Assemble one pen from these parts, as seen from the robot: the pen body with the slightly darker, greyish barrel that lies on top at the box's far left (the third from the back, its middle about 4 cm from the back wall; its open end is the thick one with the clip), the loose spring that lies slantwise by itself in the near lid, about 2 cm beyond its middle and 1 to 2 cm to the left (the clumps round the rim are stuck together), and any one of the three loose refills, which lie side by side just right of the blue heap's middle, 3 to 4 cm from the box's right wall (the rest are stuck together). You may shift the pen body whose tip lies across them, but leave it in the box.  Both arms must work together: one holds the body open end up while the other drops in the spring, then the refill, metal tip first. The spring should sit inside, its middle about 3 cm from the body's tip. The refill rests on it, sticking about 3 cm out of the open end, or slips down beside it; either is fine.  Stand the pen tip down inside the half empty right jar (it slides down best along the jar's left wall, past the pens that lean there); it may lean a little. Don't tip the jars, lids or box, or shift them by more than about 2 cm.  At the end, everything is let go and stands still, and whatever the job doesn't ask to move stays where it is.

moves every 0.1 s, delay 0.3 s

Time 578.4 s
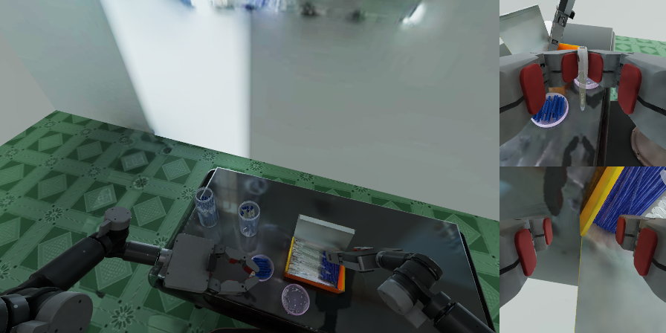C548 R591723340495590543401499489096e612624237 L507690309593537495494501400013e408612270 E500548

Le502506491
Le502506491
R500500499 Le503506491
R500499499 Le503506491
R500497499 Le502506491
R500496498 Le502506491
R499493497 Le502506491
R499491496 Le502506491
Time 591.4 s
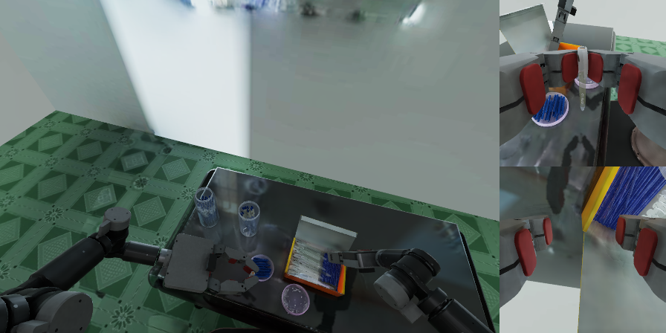C548 R592721338499592540400500496096e610625238 L507690310593537495494500400013e408612270 E500548

R500500503 Le503506491
R500500503 Le502506491
R500500503 Le502506491
Le502506491
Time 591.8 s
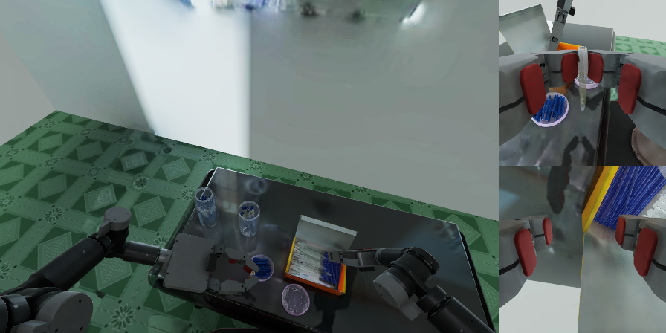C548 R593722338499592540400500496096e610625239 L507690310593537495494500400013e408612270 E500548

R499500502 Le502506491
R499500502 Le502506491
R500500502 Le503506491
R499500503 Le503506491
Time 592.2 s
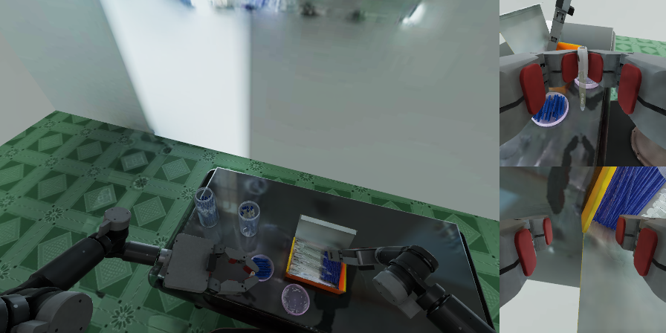C548 R593722339499592540400500496096e610624240 L507690310593537495494500400013e408612270 E500548

R499500502 Le502506491
Le502506491
Le502506491
Le502506491
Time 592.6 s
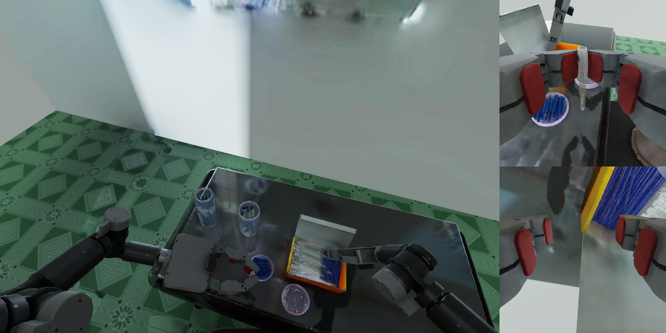C548 R593722340499592540400500496096e609624241 L507690310593537495494500400013e408612270 E500548

Le502506491
Le502506491
Le503506491
R501501500499499500500 Le503506491
R502502500 Le502506491
R502502501498500500500 Le502506491
R501502500 Le503506491
R501501501497499499500 Le502506491
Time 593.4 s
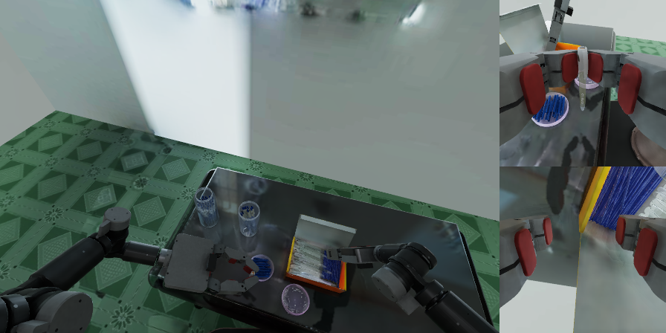C548 R592722340498592539400500496096e609624242 L507690310593537495494500400013e408612270 E500548

R500502501495499499500 Le502506491
R500501503495499500500 Le502506491
R500500502497499500500 Le502506491
R500500502495499500500 Le503506491
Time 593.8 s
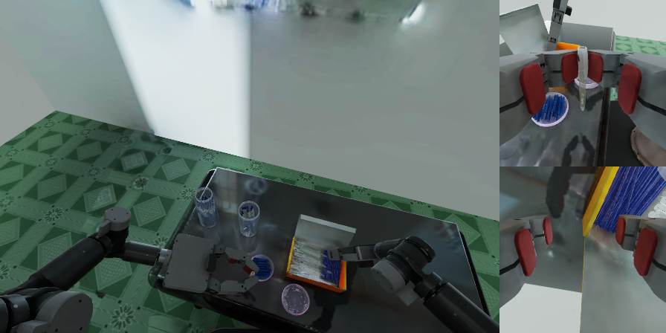C548 R593723340499594534400500495096e610623247 L507690309593537495494500400013e408612270 E500548

R499502502491499499500 Le503506491
R500501504491498499500 Le502506491
R500500503494499500500 Le502506491
R501499502 Le502506491
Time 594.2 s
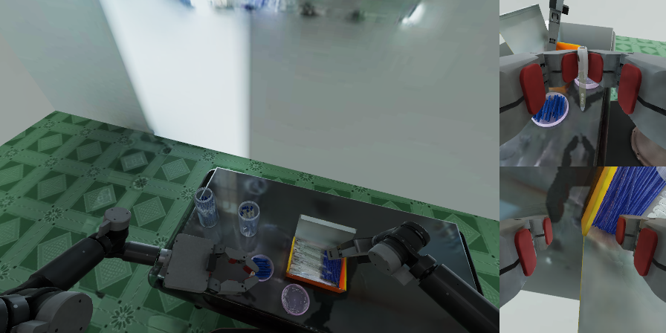C548 R593724340498597526400500494096e609620254 L507690310593537495494500400013e408612270 E500548

Le502506491
Le502506491
Le503506491
Le503506491
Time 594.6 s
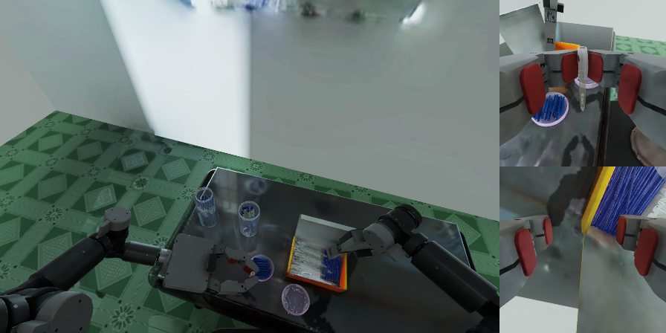C548 R593724341498598519400500492096e608616263 L507690310593537495494500400013e408612270 E500548

Le502506491
Le502506491
Le502506491
R499501500 Le503506491
R498502500 Le503506491
R498502500 Le504506491
Le503506491
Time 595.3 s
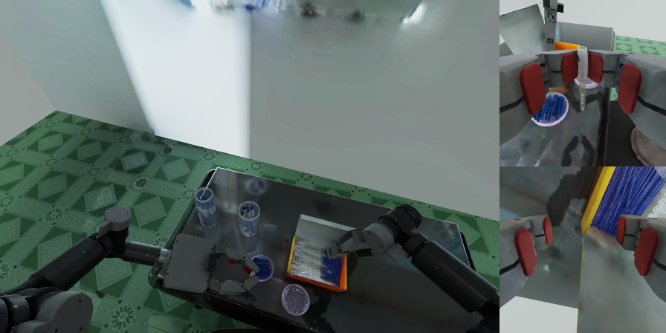C548 R593724341499598519400500492096e608616263 L508690310593537495494501400013e408612270 E500548

Le503506491
Le503506491
Le504506491
Le504506491
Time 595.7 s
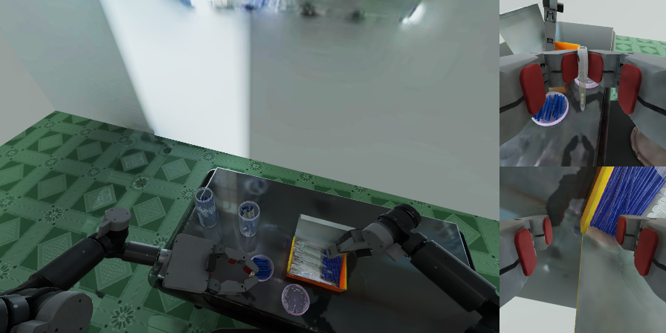C548 R593724341498598519400500492096e608616263 L507690310593537495494501400013e408612270 E500548

Le504506491
Le503506491
Le503506491
Le503506491
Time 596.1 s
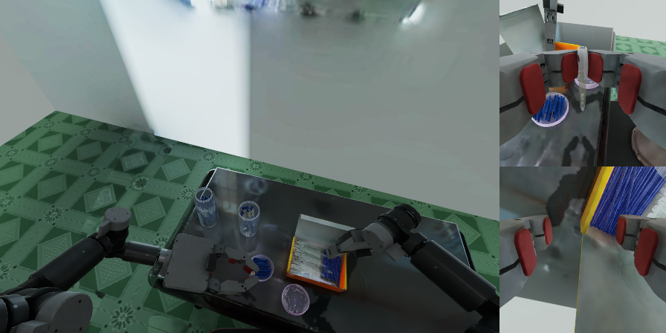C548 R593724341498598519400500492096e608616263 L507691310593537495494500400013e408612270 E500548

Le504506491
Le504506491
Le504506491
Le503506491
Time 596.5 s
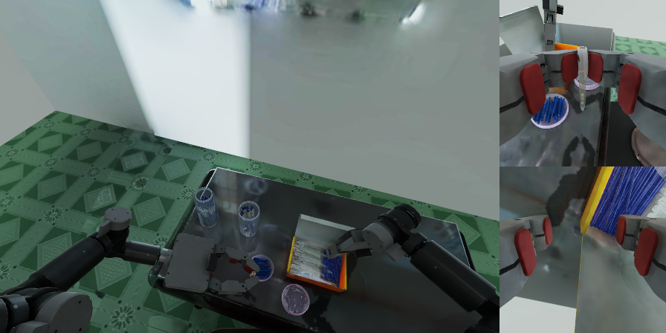C548 R593724341498598519400500492096e608616263 L508690310593537495494501400013e408612271 E500548

Le503506491
Le503506491
Le504506491
Le504506491
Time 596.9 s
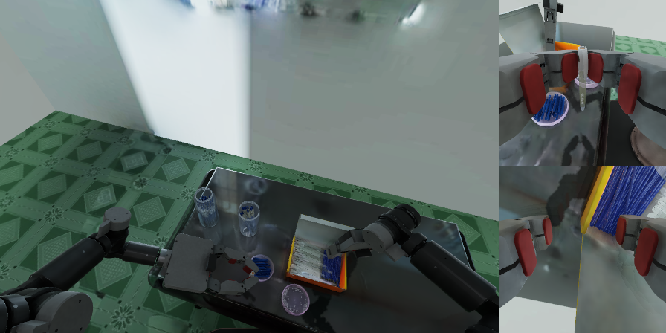C548 R593724341498598519400500492096e608616263 L507690310593537495494501400013e408612270 E500548

Le504506491
Le503506491
Le503506491
Le503506491
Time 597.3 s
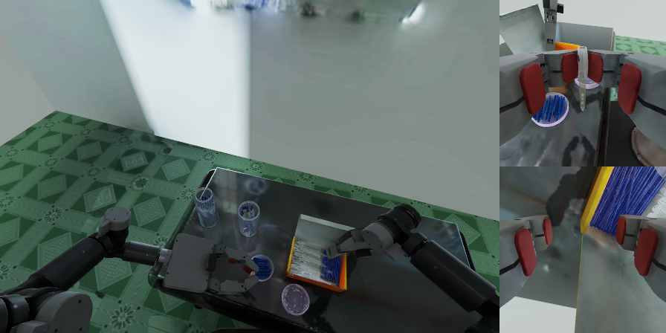C548 R593724341498598519400500492096e608616263 L507690310593537495494501400013e408612270 E500548

Le504506491
Le504506491
Le503506491
Le503506491
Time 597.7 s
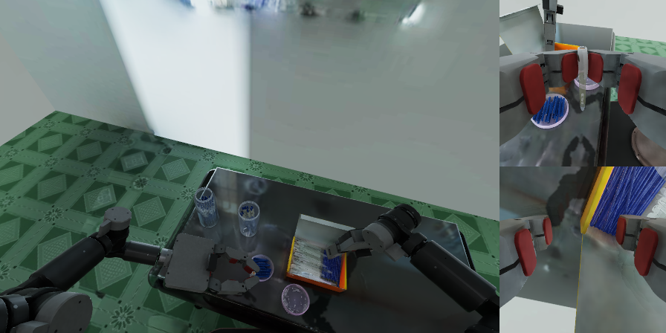C548 R593724341498598519400500492096e608616263 L507690310593537495494501400013e408612271 E500548

Le504506491
Le504506491
Le504506491
Le503506491
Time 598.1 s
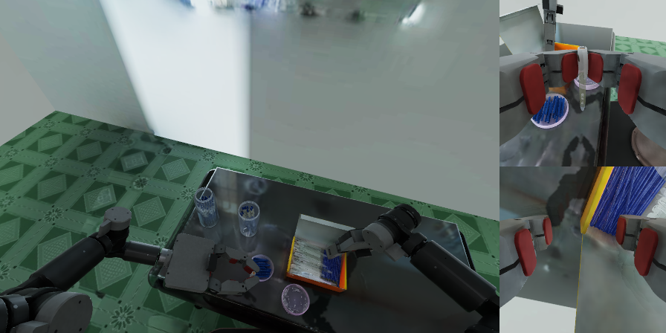C548 R593724341498598519400500492096e608616263 L507690310593537495494501400013e408612270 E500548

Le503506491
Le503506491
Le504506491
Le504506491
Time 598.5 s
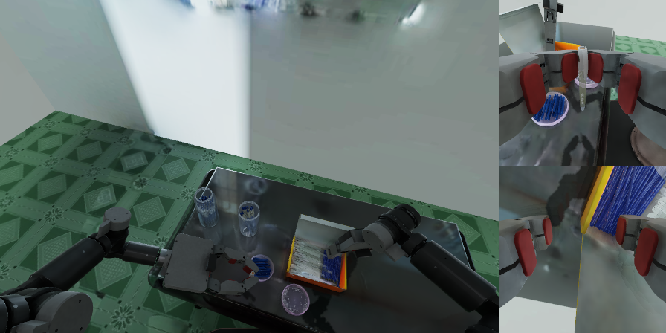C548 R593724341498598519400500492096e608616263 L507690310593537495494501400013e408612270 E500548

Le504506491
Le503506491
Le503506491
Le503506491
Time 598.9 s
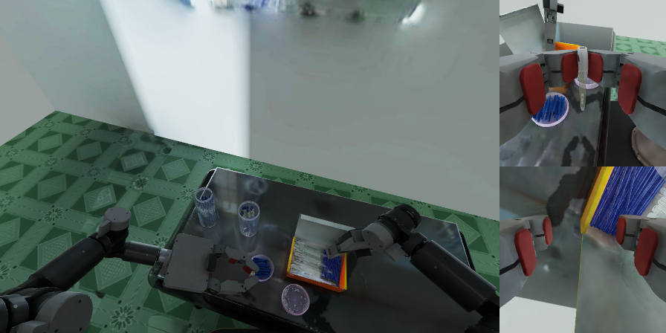C548 R593724341498598519400500492096e608616263 L507691310593537495494500400013e408612270 E500548

Le504506491
Le504506491
Le504506491
Le503506491
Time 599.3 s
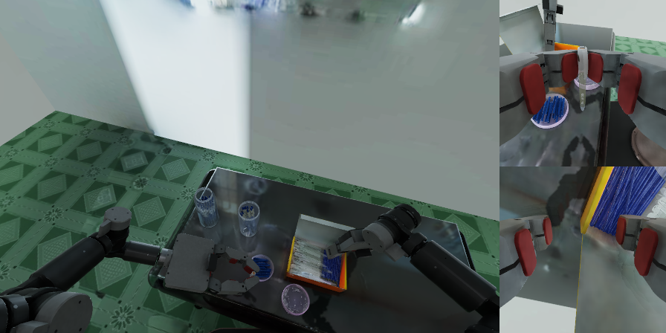C548 R593724341498598519400500492096e608616263 L507690310593537495494501400013e408612270 E500548

Le503506491
Le503506491
Le504506491
Le504506491
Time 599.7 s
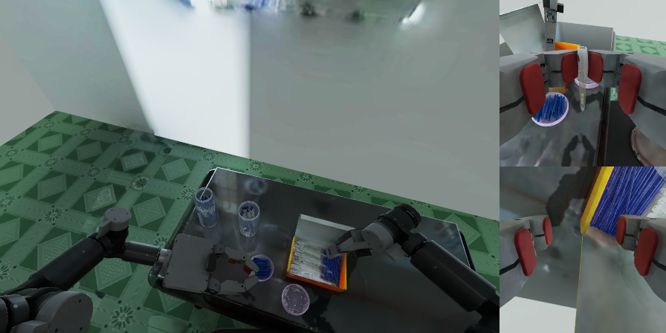C548 R593724341498598519400500492096e608616263 L507690310593537495494501400013e408612270 E500548

Le504506491
Le503506491
Le503506491
Le503506491
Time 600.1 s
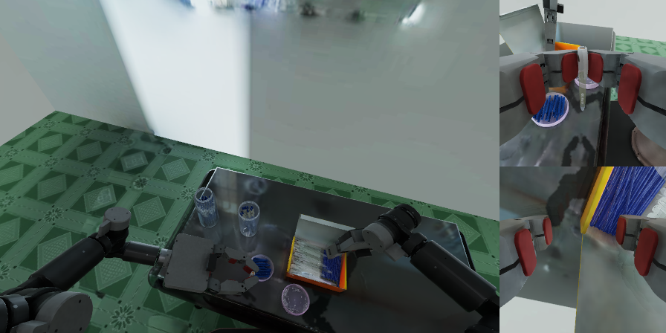C548 R593724341498598519400500492096e608616263 L507690310593537495494500400013e408612270 E500548

Le504506491
Le504506491
Le504506491
Le503506491
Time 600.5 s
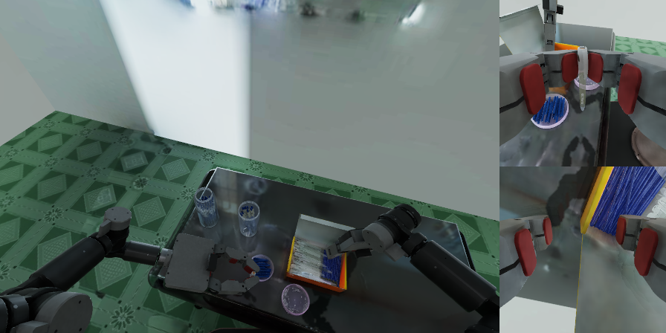C548 R593724341498598519400500492096e608616263 L508690310593537495494501400013e408612270 E500548

Le503506491
Le503506491
Le504506491
Le504506491
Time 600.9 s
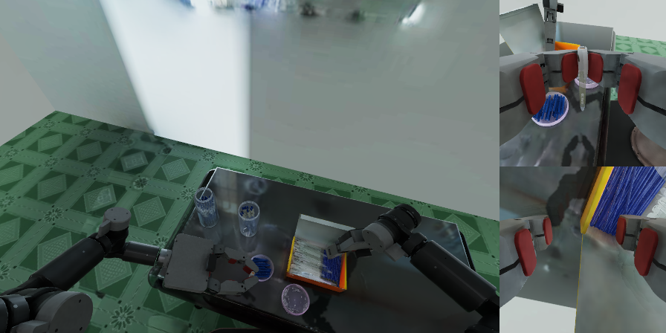C548 R593724341498598519400500492096e608616263 L507690310593537495494501400013e408612270 E500548

Le504506491
Le503506491
Le503506491
R500499500 Le503506491
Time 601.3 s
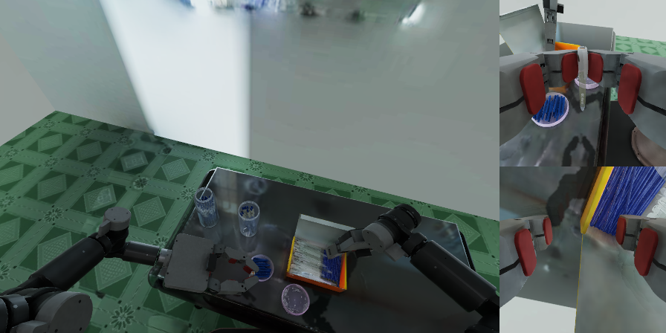C548 R593724341498598519400500492096e608616263 L507690310593537495494501400013e408612270 E500548

Le504506491
R500500499 Le505506491
R500500498 Le505506491
R500500498 Le505506491
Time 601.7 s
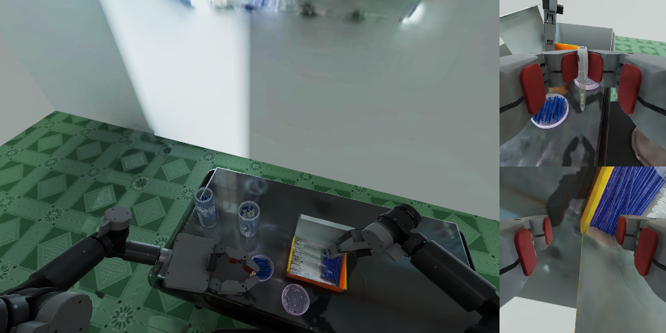C548 R593724341498598519400500493096e608616263 L508690310593537495494501400013e408612271 E500548

R500500498 Le504506491
R500500498 Le505506491
R500501498 Le503506491
Le504506491
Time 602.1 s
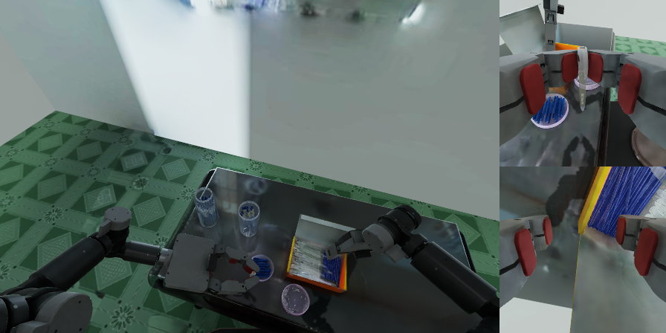C548 R592724340498598519400499492096e608617262 L507690310593537495494501400013e408612271 E500548

Le505506491
Le505506491
Le505506491
Le505506491
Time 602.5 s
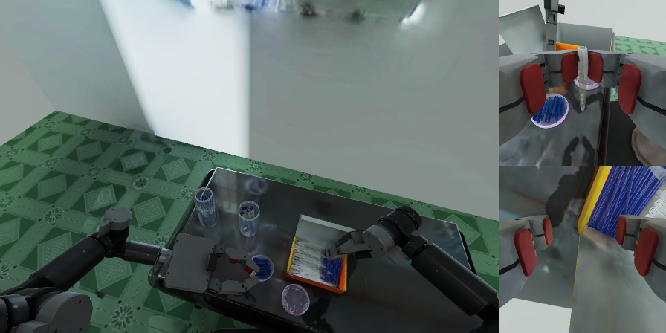C548 R592724340498598519400499493096e608617262 L507690310593537495494501400013e408612271 E500548

Le504506491
R501499499 Le503506490
R501499498 Le502506491
R500498498 Le502506491
R500496497 Le502506491
R500493497 Le502506491
R500491496 Le502506491
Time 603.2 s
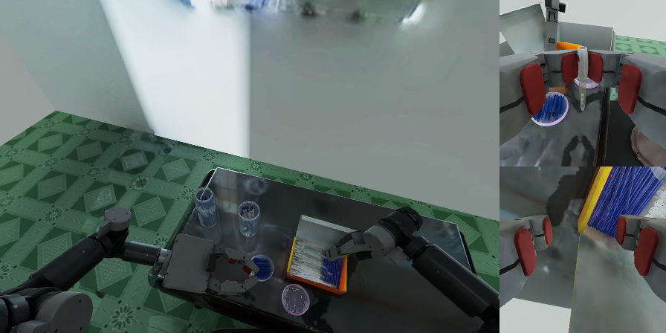C548 R592724339498598519400499493096e608617261 L507691309593537495494500400013e408612270 E500548

R499489496 Le502506491
R499489495 Le502506491
R497490494 Le502506491
R494491493 Le502506491
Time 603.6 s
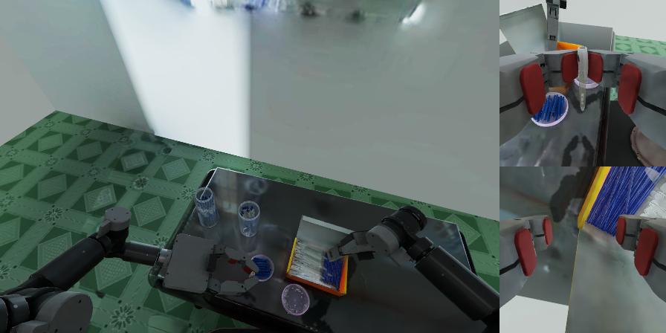C548 R592720338498598519400499492096e609618260 L507690309593537495494501400013e408612270 E500548

R493495495 Le502506491
R494498496 Le502506491
R495498496 Le503506491
R495498497 Le503506491
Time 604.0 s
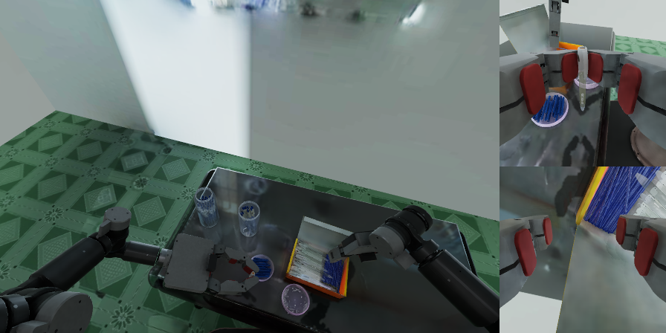C548 R591716335498598519400500492096e608619258 L507690309593537495494501400013e408612270 E500548

R497499499 Le502506491
R497500499 Le502506491
R496500498 Le502506491
R496501498 Le502506491
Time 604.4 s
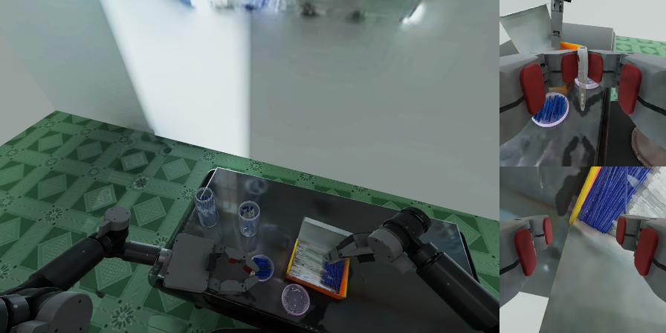C548 R589715334498598519400500492096e607620257 L507690310593537495494501400013e408612270 E500548

R497501498 Le502506491
R497500498 Le502506491
R497500499 Le502506491
R497501499 Le502506491
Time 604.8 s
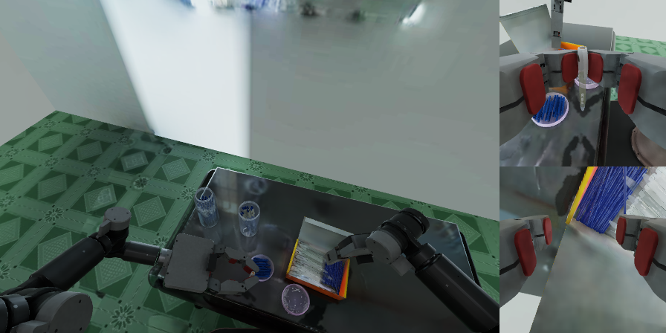C548 R588715333498598519400500492096e607620256 L507690310593537495494501400013e408612270 E500548

R497501499 Le502506491
R498500499 Le503506491
R498500499 Le503506491
R498501499 Le502506491
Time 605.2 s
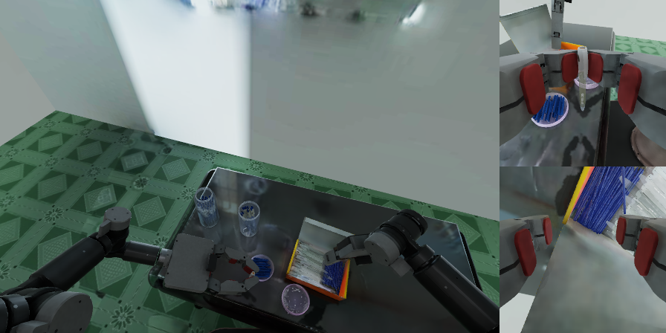C548 R586716332498598519400500492096e606620256 L507690309593537495494501400013e408612270 E500548

R498501499 Le502506491
R498501499 Le502506491
R497501499 Le502506491
R497501499 Le502506491
